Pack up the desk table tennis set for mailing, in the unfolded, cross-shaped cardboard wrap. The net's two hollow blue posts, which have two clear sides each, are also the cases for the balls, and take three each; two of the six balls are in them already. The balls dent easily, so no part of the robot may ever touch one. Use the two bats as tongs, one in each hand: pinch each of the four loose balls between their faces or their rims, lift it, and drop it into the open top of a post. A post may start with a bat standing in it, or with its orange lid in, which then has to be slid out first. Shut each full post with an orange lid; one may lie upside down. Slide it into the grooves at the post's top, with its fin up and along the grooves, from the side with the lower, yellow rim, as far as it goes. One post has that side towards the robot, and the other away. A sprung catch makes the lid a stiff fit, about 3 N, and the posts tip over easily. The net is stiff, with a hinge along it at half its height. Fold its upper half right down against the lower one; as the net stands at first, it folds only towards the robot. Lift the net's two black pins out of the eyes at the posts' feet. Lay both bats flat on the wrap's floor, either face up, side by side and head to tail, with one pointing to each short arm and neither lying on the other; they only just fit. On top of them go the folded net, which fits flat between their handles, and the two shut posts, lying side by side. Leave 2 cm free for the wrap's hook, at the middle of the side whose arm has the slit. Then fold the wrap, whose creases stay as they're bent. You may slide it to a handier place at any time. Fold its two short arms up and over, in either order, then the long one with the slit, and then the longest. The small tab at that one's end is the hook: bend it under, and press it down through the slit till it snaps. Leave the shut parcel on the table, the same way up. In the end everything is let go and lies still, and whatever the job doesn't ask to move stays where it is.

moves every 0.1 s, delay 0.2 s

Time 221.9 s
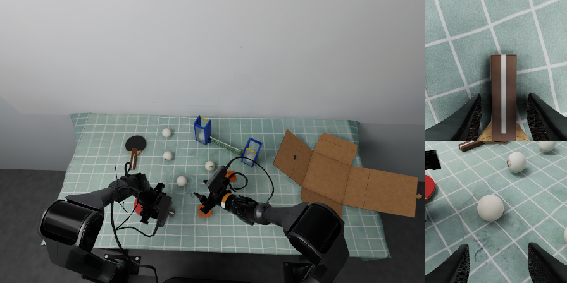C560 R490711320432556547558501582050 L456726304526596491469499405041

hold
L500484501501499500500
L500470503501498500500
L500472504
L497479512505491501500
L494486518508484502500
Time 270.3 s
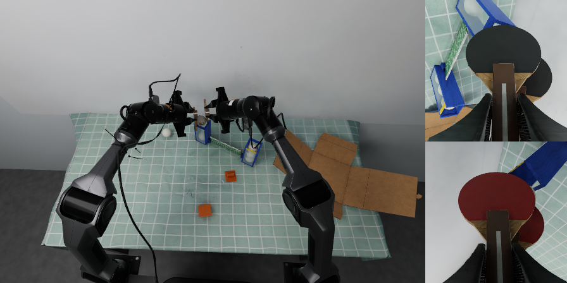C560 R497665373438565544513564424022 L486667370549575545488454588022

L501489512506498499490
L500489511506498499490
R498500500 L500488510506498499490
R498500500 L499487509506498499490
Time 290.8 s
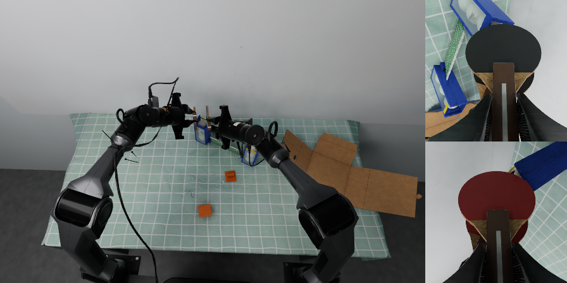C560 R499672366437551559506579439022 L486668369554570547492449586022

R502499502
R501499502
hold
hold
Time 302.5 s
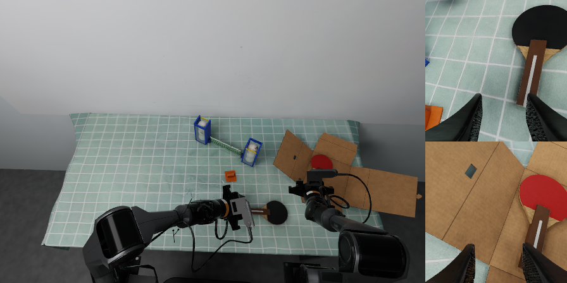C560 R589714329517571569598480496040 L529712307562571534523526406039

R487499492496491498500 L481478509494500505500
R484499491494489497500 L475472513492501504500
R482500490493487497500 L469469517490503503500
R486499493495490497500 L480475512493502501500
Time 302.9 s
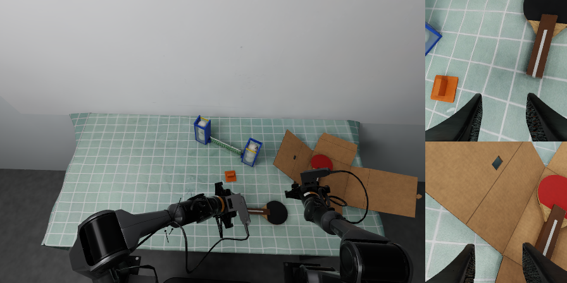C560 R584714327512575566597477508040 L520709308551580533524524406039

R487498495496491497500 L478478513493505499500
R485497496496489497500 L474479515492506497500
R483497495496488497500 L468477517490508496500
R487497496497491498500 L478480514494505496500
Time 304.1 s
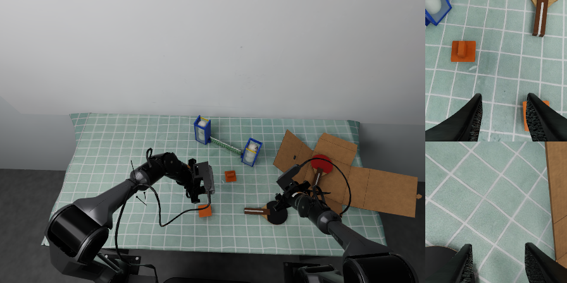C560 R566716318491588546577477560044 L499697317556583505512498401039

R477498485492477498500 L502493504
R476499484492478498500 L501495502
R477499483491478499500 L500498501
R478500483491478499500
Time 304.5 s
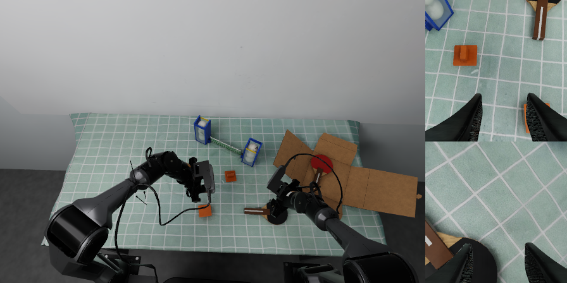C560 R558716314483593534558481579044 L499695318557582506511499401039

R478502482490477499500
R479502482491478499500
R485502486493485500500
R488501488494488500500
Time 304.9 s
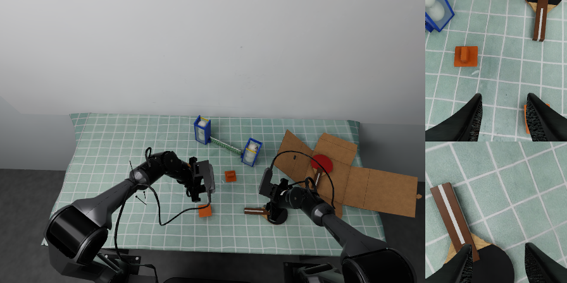C560 R551715310478595521535488593044 L499695318557582506511500401039

R489501489494489500500
R489501490494489500500
R491501490494490500500
R494501492496493501500
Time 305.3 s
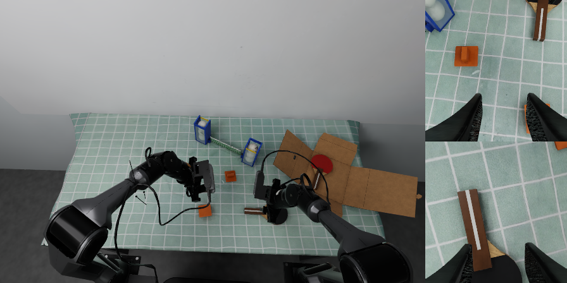C560 R547715307476596512520493598044 L499695318557582506511500401039

R494501492496494501500
R493501492496493501500
R492501491495492501500
R494501493496494500500
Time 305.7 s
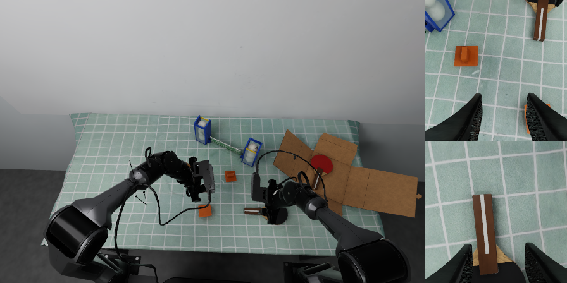C560 R545715305475596507511496599044 L499695318557582506511500401039

R496501494497497500500
R498501496
R499501497
R499501497
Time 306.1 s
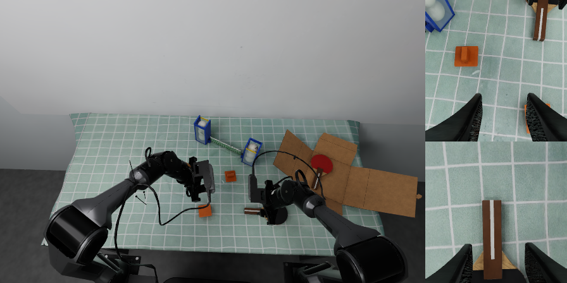C560 R543715304474597503505498600044 L499695318557582506511500401039

R500501497
R500501498
hold
hold
hold
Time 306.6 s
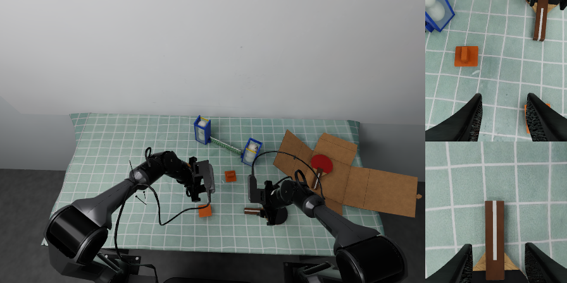C560 R543716303474597502505499600044 L499695318557582506511500401039

hold
R500509499
R500516499499501500500
R500516499
R500516499
R500515500
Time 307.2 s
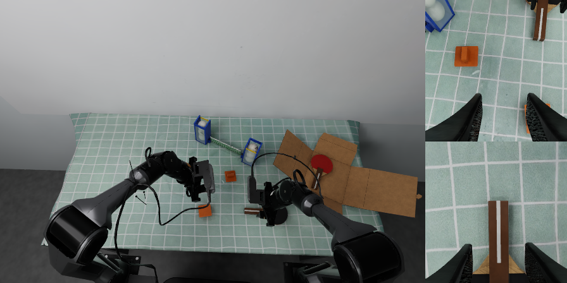C560 R543718302474597499505502600044 L499695318557582506511500401039

R500515500
R501512500
R501511499
R501510499
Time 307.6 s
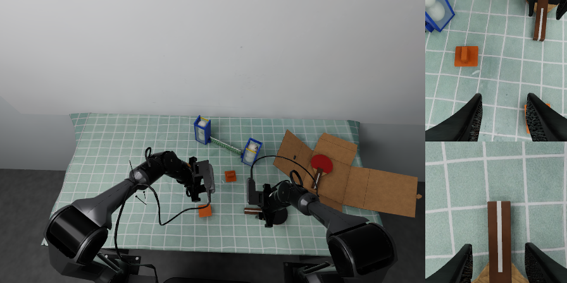C560 R543723302474597499506502600044 L499695318557582506511500401039

R501511499
R501511499
R501509499
R501506499
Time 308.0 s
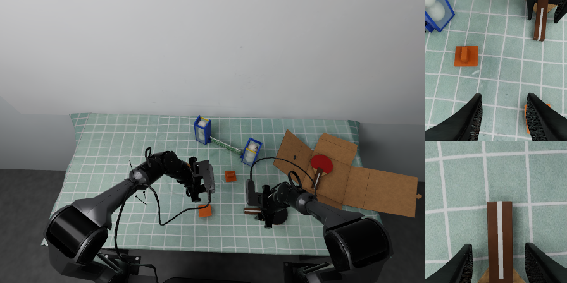C560 R543725302474596499506502600044 L499695318557582506511500401039

R501503499
R501502499
R501502499
R501502499501500500460
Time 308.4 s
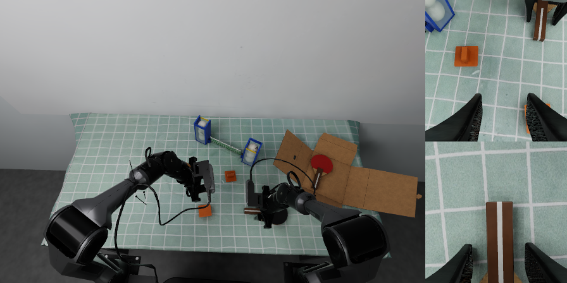C560 R543727302474596500506502600044 L499695318557582506511500401039

R501501499501500500460
R500500500500500500470
R500500500500500500479
R500500500500500500480
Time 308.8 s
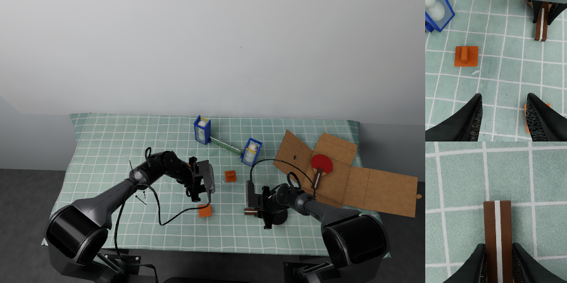C560 R543727302474596500506501600022 L499695318557582506511500401039

R500500500500500500480
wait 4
R502484502500503500490
R504468504500505500490
R510462510500513500490
R516464515500518500490
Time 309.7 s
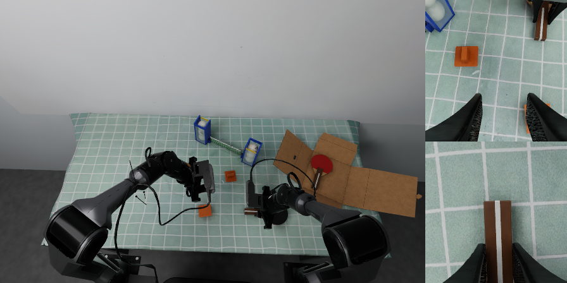C560 R543726302474596501507501600022 L499695318557582506511500401039

R522471518500523500490
R524474520500525499490
R526477521500525499490
R528478522501525499490
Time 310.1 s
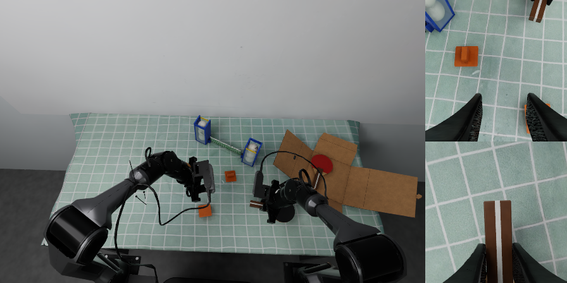C560 R548716306475597505526502597022 L499695318557582506511500401039

R530481522501525499490
R532482523502525499490
R535485524502525499490
R537486525502525498490
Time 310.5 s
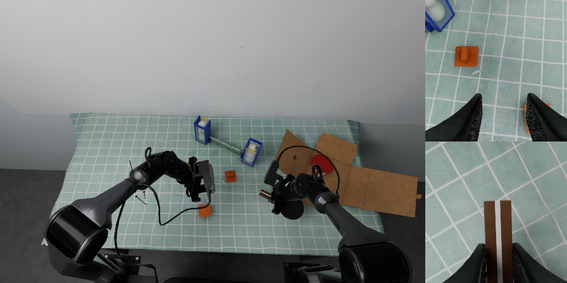C560 R556712312478597511552502586022 L499695318557582506511500401039

R539489525502525498490
R540492525501525498490
R542496524500525499490
R543497524500525499490
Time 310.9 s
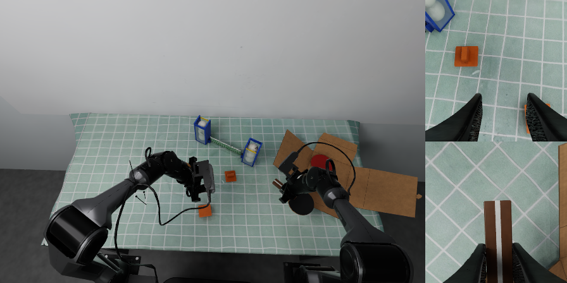C560 R568709319483597518573500568022 L499695318557582506511500401039

R530497516500517499490
R531498516501517499490
R535499517501519499490
R542499520501523499490
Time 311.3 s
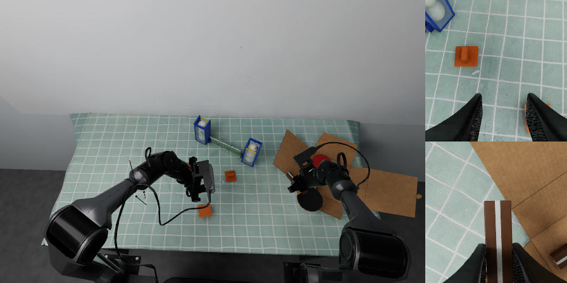C560 R579709325488597520587501549022 L499695318557582506511500401039

R545499522501525499490
R546499522502525499490
R545499521502525499490
R545499520502525499490
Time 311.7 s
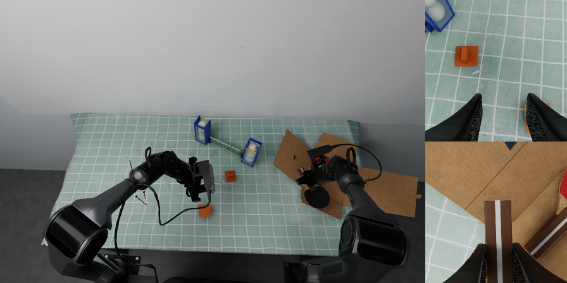C560 R590710329493598520596501527022 L499695318557582506511500401039

R545499519502525499490
R546499519502526499490
R546499518503526498490
R547499518503526498490
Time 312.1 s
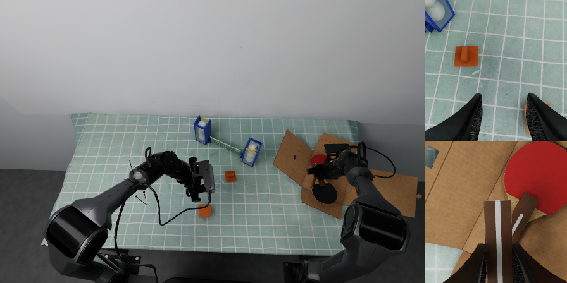C560 R603712334498598521600502500022 L499695318557582506511500401039

R547499517503525498490
R535497513503517499490
R531499510503515499490
R528500509503513498490
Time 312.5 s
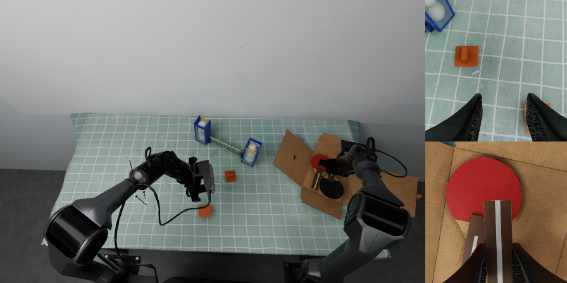C560 R616714339505598522596501473022 L499695318557582506511500401039

R529501509503514498490
R525500508503511498490
R518501507503507498490
R513503505503504498490
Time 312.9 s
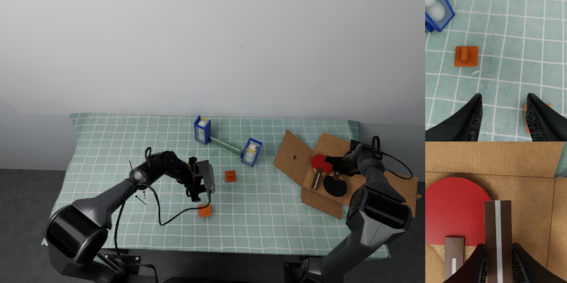C560 R623716341508597521591501460022 L499695318557582506511500401039

R510504505502503498490
R509504504502502498490
R508505502502502498490
R508504502502502498490
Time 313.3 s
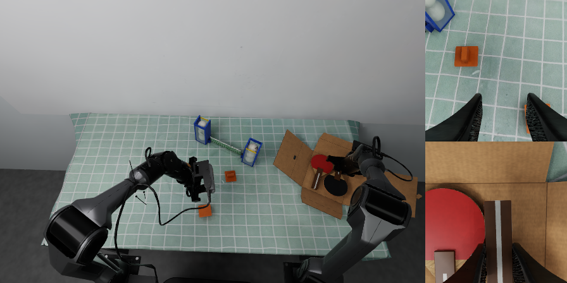C560 R625719342509597522590502456022 L499695318557582506511500401039

R508505502
R508503501
R507500501
R507497501
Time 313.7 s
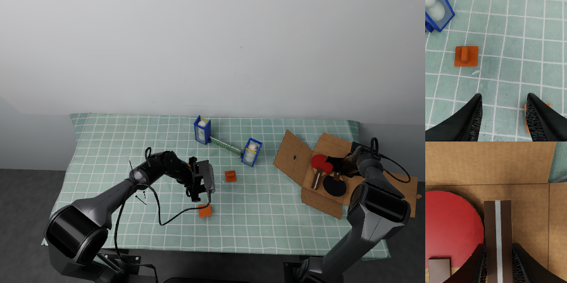C560 R626721342510597523589502455022 L499695318557582506511500401039

R506496501
R506496501
R506496501
R505497501
R504497501
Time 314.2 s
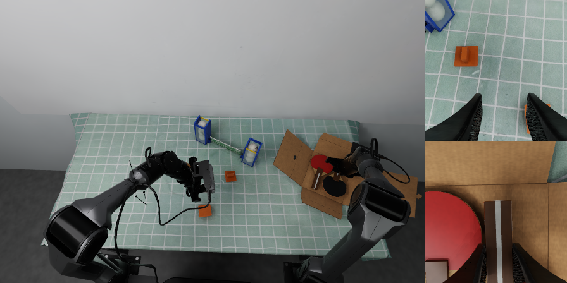C560 R626722342510597523589501455022 L499695318557582506511500401039

R502497502
R501498501
R501498502
R501498502
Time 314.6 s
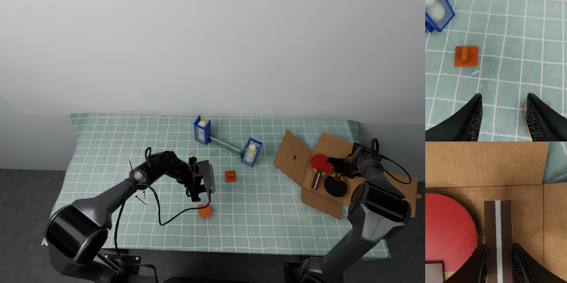C560 R627722342511597523589501454022 L499695318557582506511500401039

R501498501
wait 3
R499503501
R499507501
R499509500
R498512499
R497513498
